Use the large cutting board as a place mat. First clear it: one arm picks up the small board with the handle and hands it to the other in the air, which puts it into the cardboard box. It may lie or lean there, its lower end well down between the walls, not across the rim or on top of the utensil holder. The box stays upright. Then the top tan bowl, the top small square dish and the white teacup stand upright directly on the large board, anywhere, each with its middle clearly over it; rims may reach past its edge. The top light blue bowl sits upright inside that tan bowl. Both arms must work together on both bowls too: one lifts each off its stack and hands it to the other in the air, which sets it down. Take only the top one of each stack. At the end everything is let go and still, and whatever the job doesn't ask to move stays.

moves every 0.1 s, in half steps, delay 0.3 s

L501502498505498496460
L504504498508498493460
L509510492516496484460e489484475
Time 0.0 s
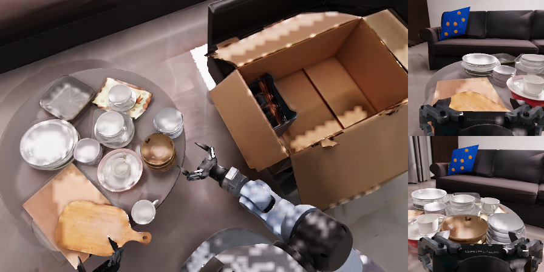C567 R481740338422527557559498581104e609718235 L409745262442530576580501560104e511717135

L512514486525492477464e488478468
L521522484531492470477
L523526483537490464488
L519526479539488465500e512480484
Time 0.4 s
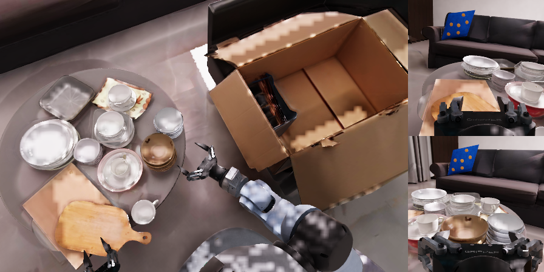C567 R481740338422527557559498581104e609718235 L410745261442526577577485562050e512716133

L519526479540488463500e494478474
L526532483537492464500
L526528483537490464500
L523528481538488462500e502488489
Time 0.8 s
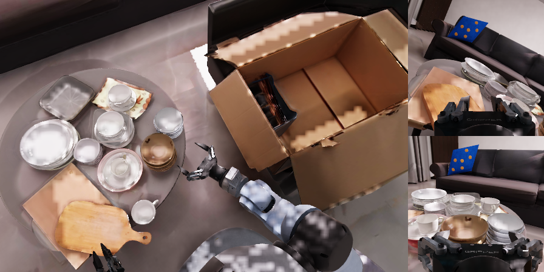C567 R481740338422527557559498581104e609718235 L415748257442517579562447557039e515712131

L523526481540488463500e488488481
L527530485540492463500
L527532485540490463500
L522556485537490464500e493510505
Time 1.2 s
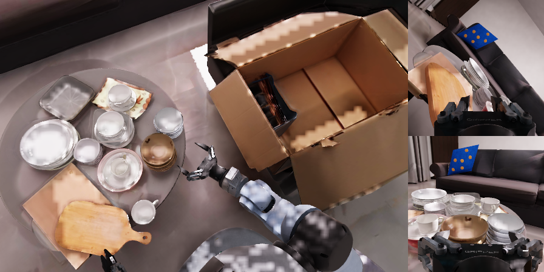C567 R481740338422527557559498581104e609718235 L419751254439509579540417540039e517710130

L519580488537490464500e474522508
L514594496530494471500
L511596502526496475500
L504572500516496484500e467530518
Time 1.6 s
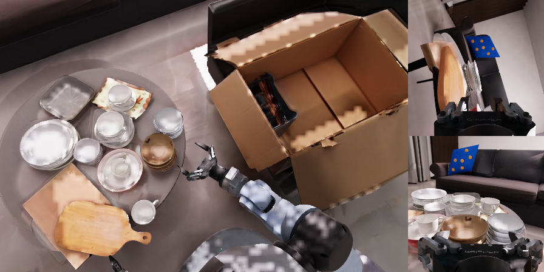C567 R481740338422527557559498581104e609718235 L423763250434502575510401511039e516713132

L502548501508496491500e458518501
L504522505
L504508505
hold
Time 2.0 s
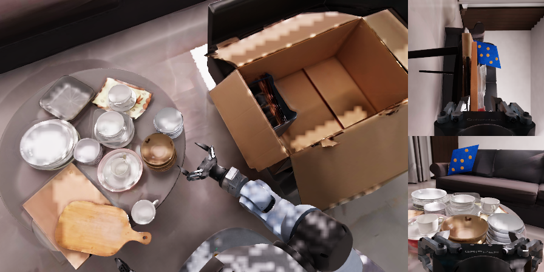C567 R481740338422527557559498581104e609718235 L423775250432500573500400501039e512717135

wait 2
L494500506
L486500513
L471500527e459518504
L459500539e447524509
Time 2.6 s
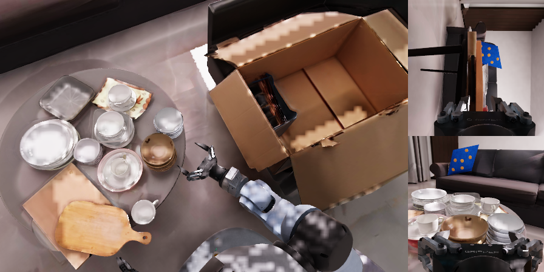C567 R481740338422527557559498581104e609718235 L423776251432501573500400500039e508719135

L459498548
L462498545
L472500532
L482500524e468510507
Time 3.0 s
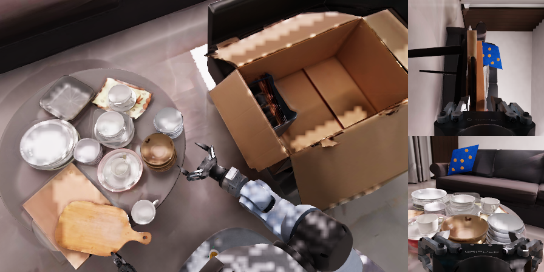C567 R481740338422527557559498581104e609718235 L416776258432501573500400500039e502722137

L493502512500502500462e473504498
L499500506500502500462
L502502501500500500474
L502500501500500500486
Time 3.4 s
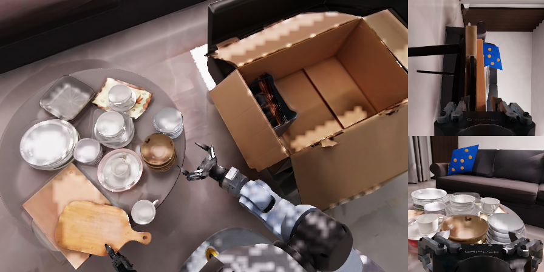C567 R481740338422527557559498581104e609718235 L411776262432500573500400500021e497725140

L502500501500500500486
L502498501500500500486
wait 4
R498496496505498499460 L500488500
R495492493511496497460 L500476500
R490486485522492494460e541482544 L498446499
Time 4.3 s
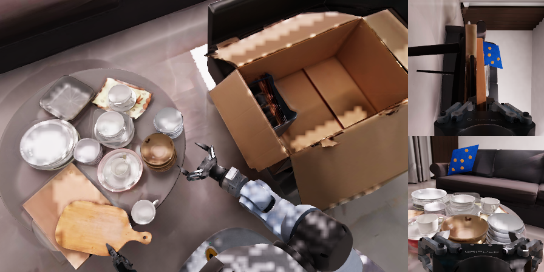C567 R481740338422527557559498581099e610718237 L412776262432501573499400501015e497725139

R486478480533488491466e549476556 L496418500e490476462
R479474467542482487478 L496386507503504502490e486470455
R479470465547482486489 L503370515503508502490
R477468464549480487500 L508362534505516503490
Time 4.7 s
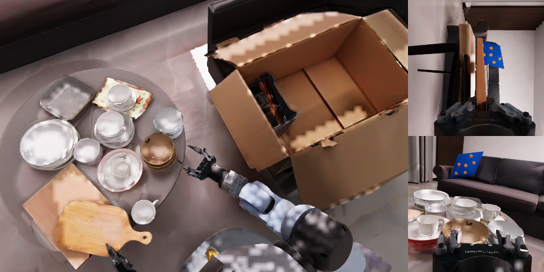C567 R479736336420521556553483583052e614716241 L412769262432502573499400502015e496722136

R477466464549480487500 L508368551504524505490
R478466466552482486500 L515384573502536504490
R476462465552480486500 L519396592503544502490e416504502
R473460466551480488500 L520406601505548503490e404516526
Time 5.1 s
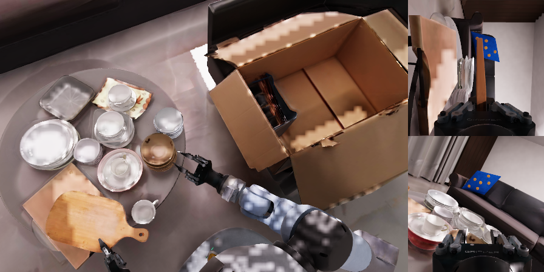C567 R474729328414510550538447576041e620712250 L414746268440503580498400502015e489717129

R473456466551480488500 L518414605504550505490
R474458464551480488500 L516420608504552505490
R476456465553480489500 L516422608505552503490
R476458465551480488500 L517426607504552505490
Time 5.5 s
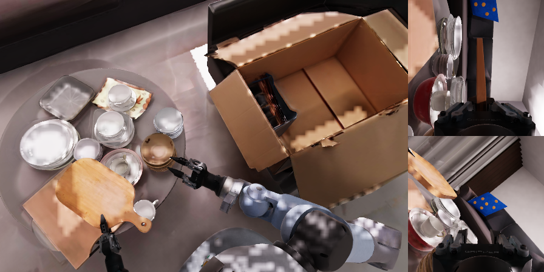C567 R469722321408503539521418554041e623710260 L420730288472503596498400503015e471718132

R474456464551480488500 L515428606502550504490
R477464468545482489500 L509436593503542502490
R481470473537484491500 L505442579503536502490
R486480480525488493500 L503460555502524501490e422474564
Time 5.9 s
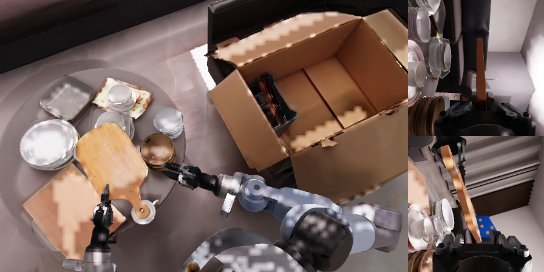C567 R464714314403499525506402520041e625707271 L427718310511503599499400503015e448721148

R492486486515494495500 L498468536503514502490e436466535
R495496493506498497500 L498486515502506501490
R498498496 L499490506
L497492501
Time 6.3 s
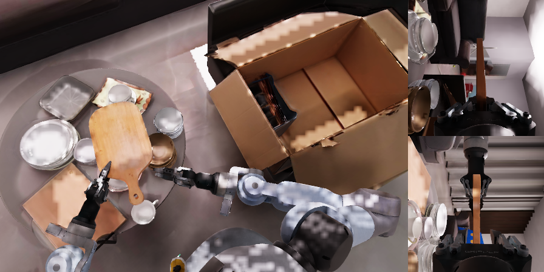C567 R462709310402500517500400501041e625705279 L428710321530502595500400502015e434719162

L496490500
L497490501
L497490501
L497492501
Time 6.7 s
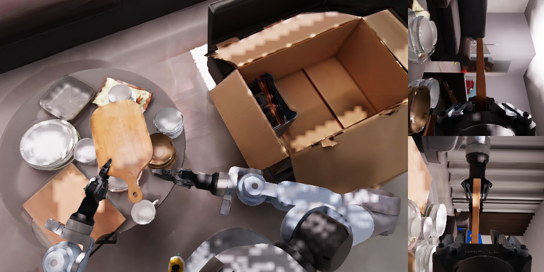C567 R461709310401500517500400500041e625705279 L428711322531502595500400502015e431718164

L497494501
L497496501
hold
hold
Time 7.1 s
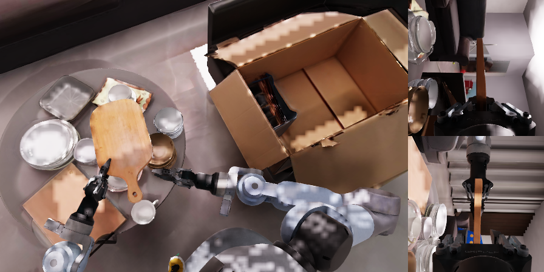C567 R461709310401500517500400500041e625705280 L428710322531501595500400501015e431718164

hold
R490500501
R480500502
R458500508
R440500512
R435496513
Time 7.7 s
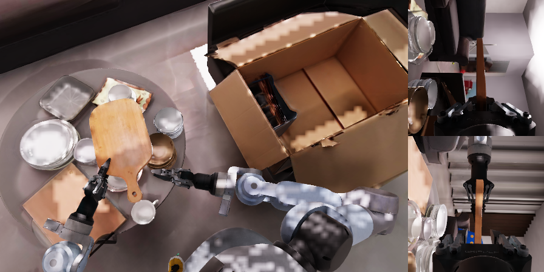C567 R458709310401501517500400500041e621709281 L428709322531501595500400501015e431718164

R437498513
R453498510
R468500507
R484500504502500501460
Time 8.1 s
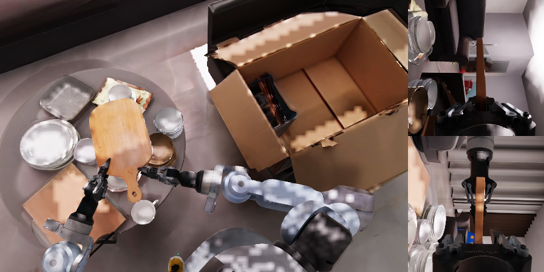C567 R447709312401500517500400500041e612716284 L428709322531501595500400501015e431718164

R495502501500500500460
R500500500500500500472
R500500500500500500486
R500500500500500500486
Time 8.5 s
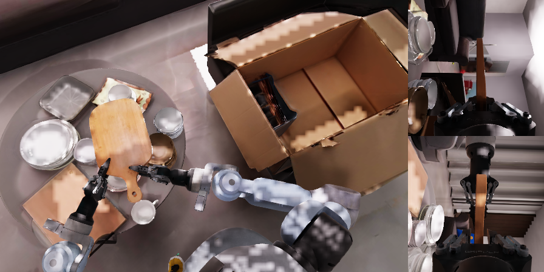C567 R443709313401500517500400499015e607720285 L428709322531501595500400501015e431718164

R500500500500500500486
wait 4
L500500500500500500526
L500500500500500500526
L500502500500500500521
R500492500 L503508499497500501506
R500492500 L503508499
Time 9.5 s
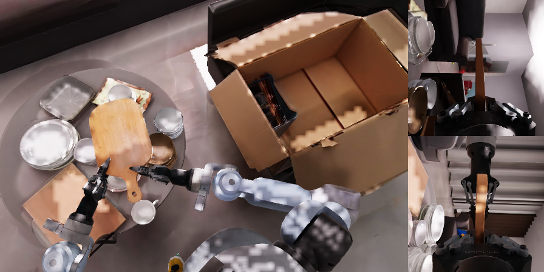C567 R443710313401501517499400500015e606720285 L428708322530500595500400500034e431718164

R500492500 L503508499
R500494500 L501506498
R500494500 L498506487
R500494500 L492504477
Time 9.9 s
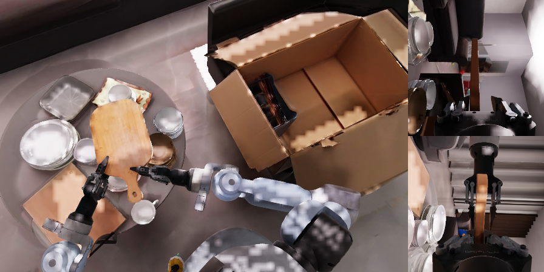C567 R443710313401501517499400500015e607720285 L428708322530500595500400500040e431717163

R500496500 L485500450e478458446
L477498427e472438424
R511498509 L474510429495500501475
R521498516498504499490 L480514442493498500475
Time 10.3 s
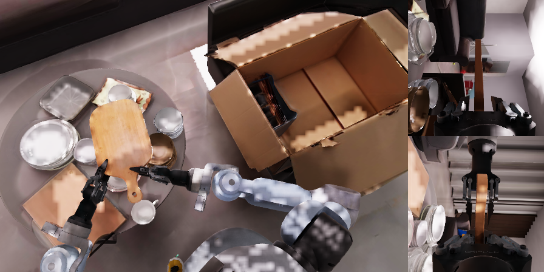C567 R443709312401501517499400500015e607720285 L425708315530500595500400500040e429713157

R544496537499508495490 L470520476485492505483
R564492548499512495490 L466532503477488508495e469458494
R587492569500516493490 L463530520472488509500e462464510
R598490575498516492490 L464538523468488512500
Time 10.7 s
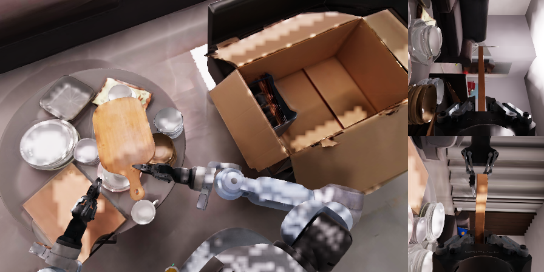C567 R449708318402502521498400501015e613715284 L419713306526510596501400510015e425704149

R603486582501518491490 L463532527471486511500
R604486580500520493490 L465532528470486508500
R607486575497520494490 L464532530470486508500
R608484573496520495490 L461532531471486511500
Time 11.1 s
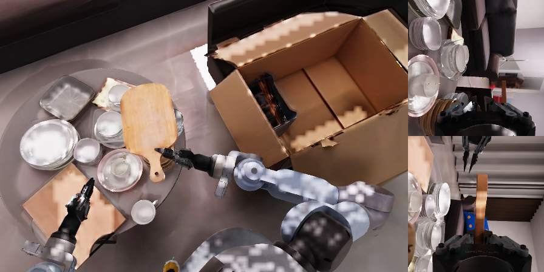C567 R469706334406507533493400503015e626702280 L410723310514534593506406534015e420700153

R609478572492522498490 L462534529471486511500
R612476569488522500490 L462532529470484508500
R615472561486524504490 L460534530470484508500e487514583
R618470559483526506490 L459534532471486511500e489510588
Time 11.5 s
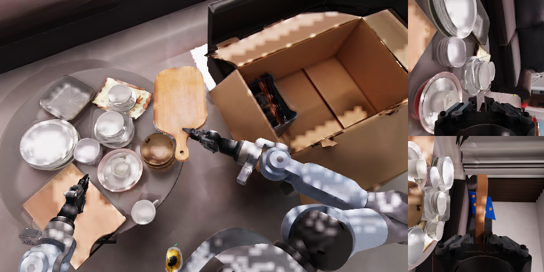C567 R491701349412510546493401509015e635692266 L401732315500556583507417556015e416702165

R616466551480526511490 L460544534472486509500
R617462546478526515490 L459550536470486508500
R619458538474528517490 L464558539475488507500
R619452534473528519490 L468560544483490506500
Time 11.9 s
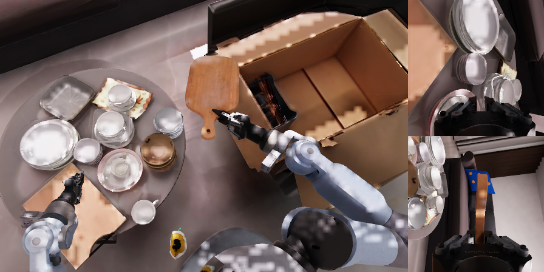C567 R515693360420510560505403523015e637687249 L393741321488572568505432573015e414703181

R617448526470528524490 L475570536487494502500
R616446523469530526490 L481568537493498500500
R616444518468530528490 L483552525e519516536
R614442515468530528490 L493534517e517516523
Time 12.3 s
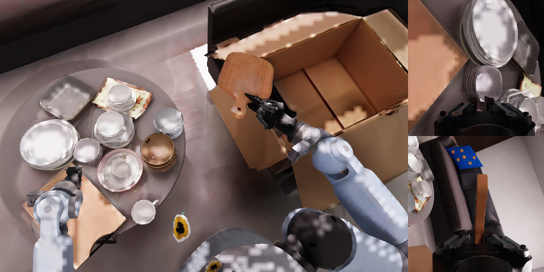C567 R540682367433511573529413540015e634684234 L387754329482579559503441581015e415704195

R616442516468530528490 L498516508
R616440516469530530490 L501504503
R619440518469530530490
R619440518469530530490
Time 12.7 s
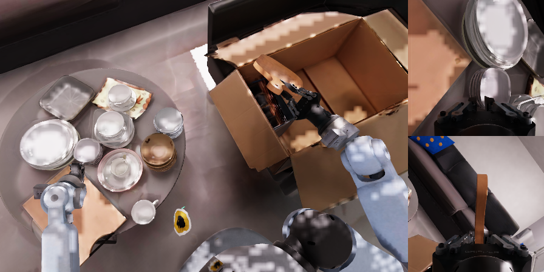C567 R560671370445516582554432549015e633682227 L385760332481580557502442581015e417706200

R619446518470532531490
R619452518470534531490e520442505
R623466520475538532490e517440498
R624482521477542528490
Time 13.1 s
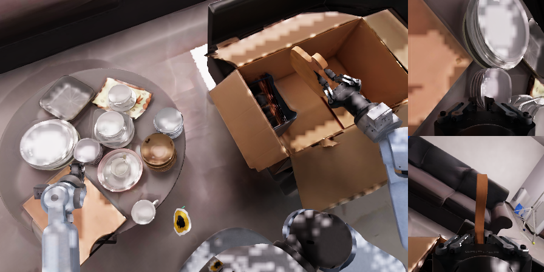C567 R587659374462527589582465545015e634676226 L385760332481580557502442581015e417706200

R615502517482544531490
R611518515484548528490e501428475
R604544511488550525490e498456483
R597558512492550523490
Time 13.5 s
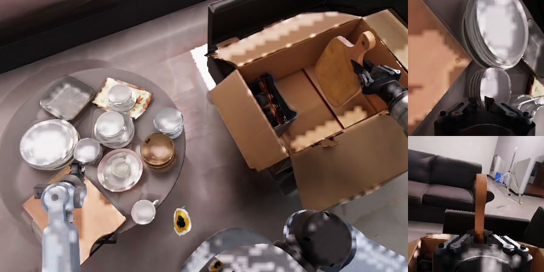C567 R611656378484534593598491520015e636666225 L385760332481580558502442581015e417706200

R585576509496550523490
R574582512500552521490e506492513
R561600510502552520490e513492526
R561614507501552514490
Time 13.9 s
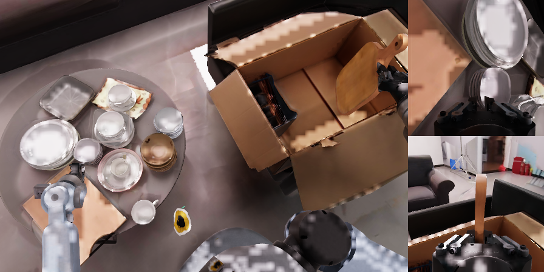C567 R633669380516538591598508480015e637662225 L385760332481580558503442581015e417706200

R558618508503552515490
R559614511504552516490
R563618511503552515490
R565616512504554514490
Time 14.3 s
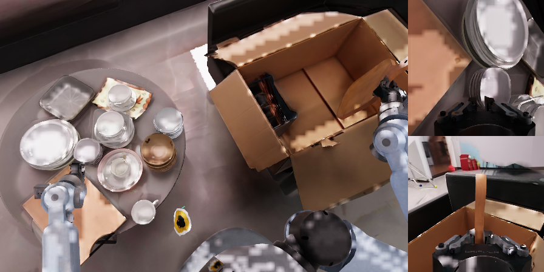C567 R646688381544539581583518447015e639667234 L385760332481580558503442581015e417706200

R559602511503548511490e495562589
R551588511503540511490e490554577
R537560508503528506490
R526536508501516503490
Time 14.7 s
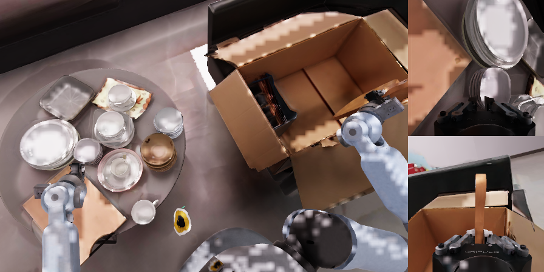C567 R660713381569543558551528418015e640679251 L385760332481580558503442581015e417706200

R512514507500506500490
R505502507
R501498505
R501496505
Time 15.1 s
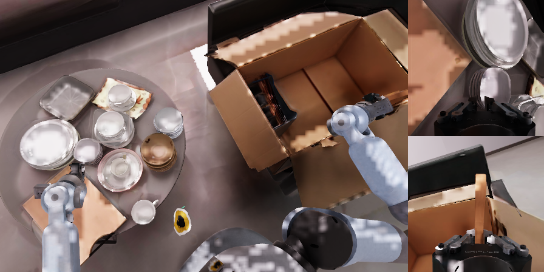C567 R664720382574545550541529413015e639684259 L385760332481580558503442581015e417706200

R501496505
R501496505
R502498504
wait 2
R498498503
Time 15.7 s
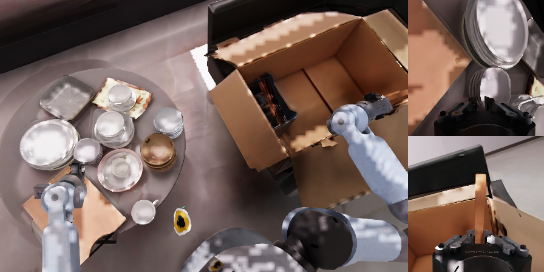C567 R665719382574545550541529414015e639684259 L385760332481580558503442581015e417706200

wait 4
R502504497
R505508491
R506508490
R504508489
R503506490
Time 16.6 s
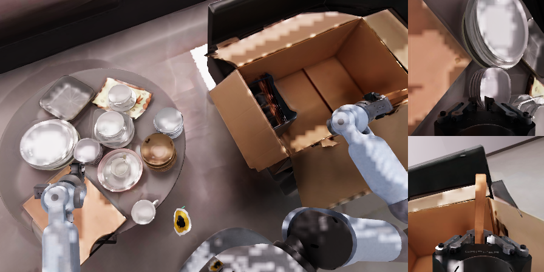C567 R665720382574544551541529414015e639684258 L385760332481580558503442581015e417706200

R504508489
R504508489
R504510489e504488489
R503510490e504486489
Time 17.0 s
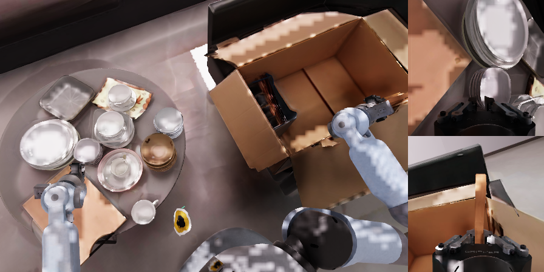C567 R666721380574544551541529414015e639683256 L385760332481580558503442581015e417706200

R502512492
R500514496
R501514494
R503512495
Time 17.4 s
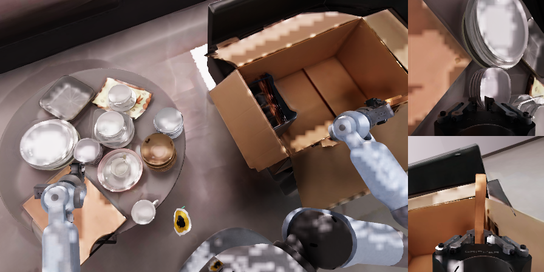C567 R666722379574544551542529414015e640683255 L385760332481580558503442581015e417706200

R502514497
R502512497
R501512498
R503512499e503492499
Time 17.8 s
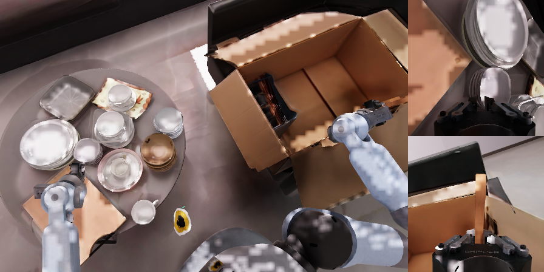C567 R666725378574544551542529414015e640683255 L385760332481580558503442581015e417706200

R501510498501500503540e503492499
R502506497499500502540
R501508494499500502533
R501508494499502502514
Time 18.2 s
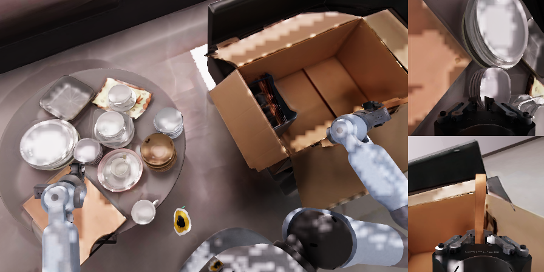C567 R666726379574544552542530414020e640682255 L385760332481580558503442581015e417706200

R501508494
R501508494
R501508494
R500506496
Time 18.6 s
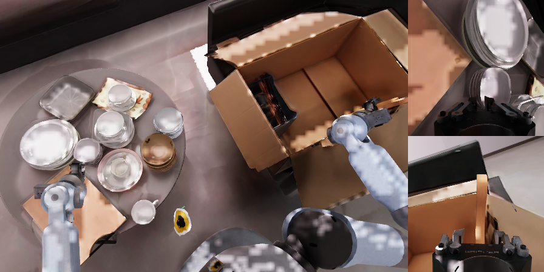C567 R666726379573544552542530415053e640682255 L385760332481580558503442581015e417706200

R502504497
hold
hold
hold
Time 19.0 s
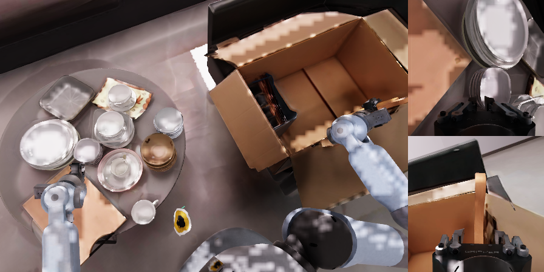C567 R667727378574544551542530414053e640682255 L385760332481580558503442581015e417706201

hold
R491492492 L492510509
R480484486 L486520517503498499500
R461466475 L482528524
R448452466 L482536524
R452456475 L487532523
R467468486 L488528516
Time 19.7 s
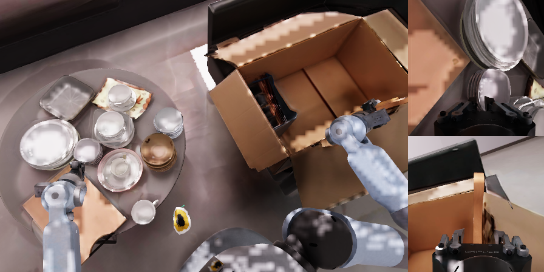C567 R662723374574545550540529413053e640681254 L383764336481579559502441580015e418706204

R486482492 L493514508500500500486
R497490498 L496504502500500500486
R500494500 L497500501500500500494
R501496498
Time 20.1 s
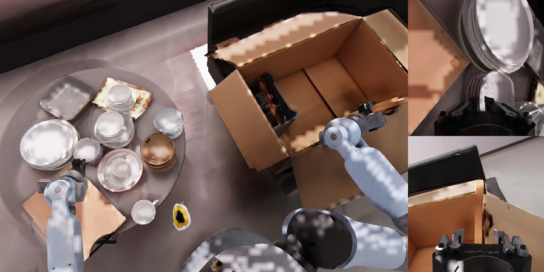C567 R656719371573545551541530414053e640680252 L382768339481579558502441581007e419707207

R502496501
hold
hold
hold
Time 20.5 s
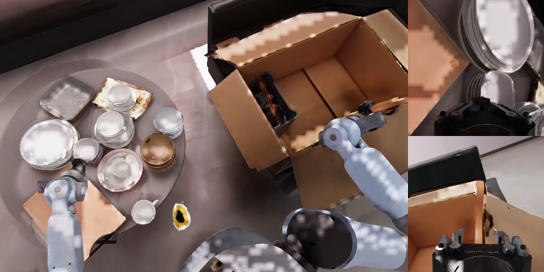C567 R656718371574545551541530414053e640680252 L382768339481579559502441580002e419706207

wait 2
L499488497
L500474496
L498446492
L493420492
L478432474503496502499
L469458454503496502499
L454488420500494500499
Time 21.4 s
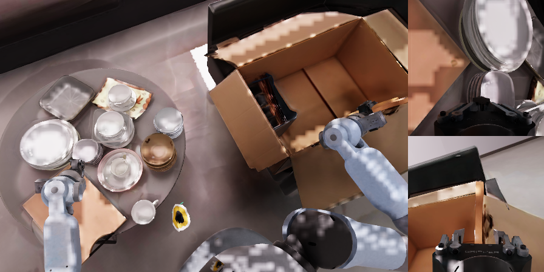C567 R656718371574545551541530414053e640680252 L382761337482580557501442582002e417705204

L445498399500492500499e498514418
L440504396499490502499e504516417
L447508403500490500499
L464530433
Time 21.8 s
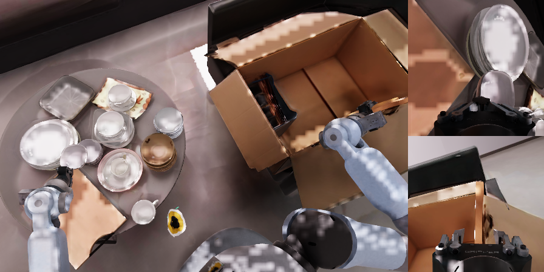C567 R656718371574545551541530414053e640680252 L373756322479580557499442581002e415704194

L476552458
L495552481
L495540488
L499516502
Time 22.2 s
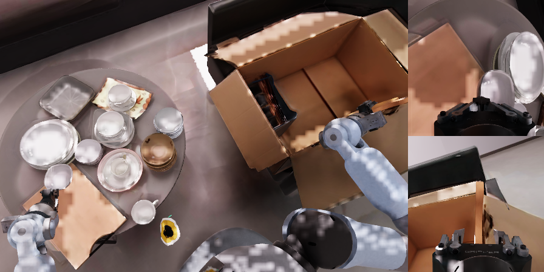C567 R656718371574545551541530414053e640680252 L365762308477579556495441581002e416706182

L501506503e507510504
L501498503e508508502
L499496502
L499494502
